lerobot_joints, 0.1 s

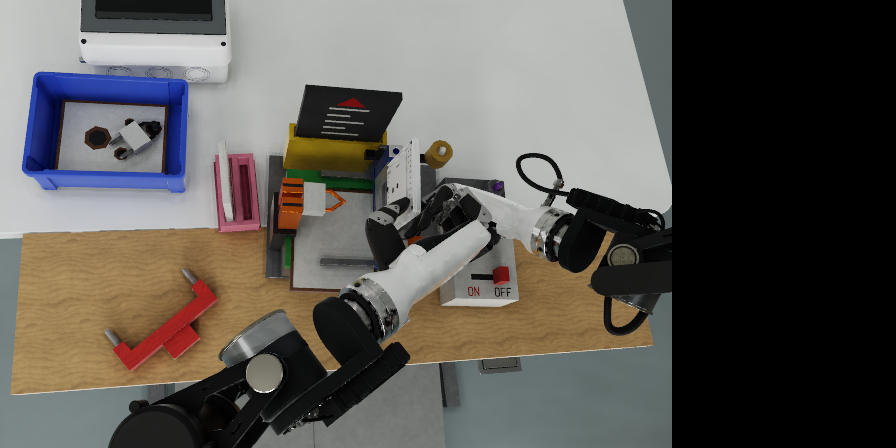R joints 87 -22 -37 100 -11 -29 -7, 330 -24 116, -34 88 -33, 94 31 -13, 16, tips -109 118 150, -123 161 166, -106 114 121, -122 112 104, -143 110 95. L joints -9 11 -47 -120 -124 0 -31, 344 19 230, 74 0 -67, -5 -100 -6, 8, tips 48 120 186, 51 165 196, 52 125 145, 71 129 131, 93 133 126. Camera 153 203 774, 29 -17 -94, -4 -98 17
{"right_j1.pos": 87.0, "right_j2.pos": -22.1, "right_j3.pos": -36.7, "right_j4.pos": 100.1, "right_j5.pos": -11.0, "right_j6.pos": -29.5, "right_j7.pos": -7.3, "right_grip.pos": 17, "right_thumb_x.pos": -109.5, "right_thumb_y.pos": 118.1, "right_thumb_z.pos": 150.5, "right_index_x.pos": -123.1, "right_index_y.pos": 160.5, "right_index_z.pos": 165.6, "right_middle_x.pos": -106.3, "right_middle_y.pos": 114.1, "right_middle_z.pos": 121.0, "right_ring_x.pos": -122.1, "right_ring_y.pos": 112.1, "right_ring_z.pos": 104.3, "right_little_x.pos": -143.5, "right_little_y.pos": 110.1, "right_little_z.pos": 95.4, "left_j1.pos": -8.9, "left_j2.pos": 10.9, "left_j3.pos": -47.4, "left_j4.pos": -119.6, "left_j5.pos": -124.4, "left_j6.pos": -0.1, "left_j7.pos": -31.0, "left_grip.pos": 8, "left_thumb_x.pos": 48.5, "left_thumb_y.pos": 119.7, "left_thumb_z.pos": 185.8, "left_index_x.pos": 51.3, "left_index_y.pos": 164.8, "left_index_z.pos": 195.8, "left_middle_x.pos": 52.3, "left_middle_y.pos": 124.7, "left_middle_z.pos": 144.6, "left_ring_x.pos": 70.6, "left_ring_y.pos": 129.5, "left_ring_z.pos": 131.2, "left_little_x.pos": 92.7, "left_little_y.pos": 133.2, "left_little_z.pos": 125.8}

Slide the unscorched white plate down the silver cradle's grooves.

{"right_j1.pos": 87.0, "right_j2.pos": -22.1, "right_j3.pos": -36.7, "right_j4.pos": 100.1, "right_j5.pos": -11.0, "right_j6.pos": -29.5, "right_j7.pos": -7.3, "right_grip.pos": 0, "right_thumb_x.pos": -109.6, "right_thumb_y.pos": 118.3, "right_thumb_z.pos": 150.3, "right_index_x.pos": -123.1, "right_index_y.pos": 160.5, "right_index_z.pos": 165.6, "right_middle_x.pos": -106.3, "right_middle_y.pos": 114.1, "right_middle_z.pos": 121.0, "right_ring_x.pos": -122.0, "right_ring_y.pos": 112.1, "right_ring_z.pos": 104.2, "right_little_x.pos": -143.4, "right_little_y.pos": 110.1, "right_little_z.pos": 95.4, "left_j1.pos": -10.9, "left_j2.pos": 11.1, "left_j3.pos": -45.8, "left_j4.pos": -119.0, "left_j5.pos": -125.7, "left_j6.pos": -2.6, "left_j7.pos": -30.2, "left_grip.pos": 0, "left_thumb_x.pos": 48.5, "left_thumb_y.pos": 119.4, "left_thumb_z.pos": 185.9, "left_index_x.pos": 51.3, "left_index_y.pos": 165.0, "left_index_z.pos": 195.8, "left_middle_x.pos": 52.3, "left_middle_y.pos": 124.7, "left_middle_z.pos": 144.6, "left_ring_x.pos": 70.6, "left_ring_y.pos": 129.5, "left_ring_z.pos": 131.2, "left_little_x.pos": 92.7, "left_little_y.pos": 133.2, "left_little_z.pos": 125.8}
